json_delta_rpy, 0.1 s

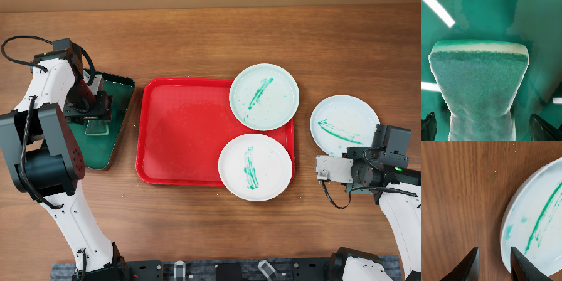R 246 -293 69, 38 0 -93, 92 -4 38, 26. L 391 336 34, -8 -1 -100, 3 -100 1, 71. Camera 32 30 898, 32 0 -95, -1 -100 -1

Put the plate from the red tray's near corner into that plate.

{"right": {"position": {"x": -8.1, "y": 23.3, "z": 6.1}, "rotation": {"roll": 0.8, "pitch": 0.4, "yaw": 0.4}, "grip": 0.29}, "left": {"position": {"x": -4.3, "y": 0.1, "z": 21.3}, "rotation": {"roll": -0.1, "pitch": -0.3, "yaw": 0.0}, "grip": 0.78}}
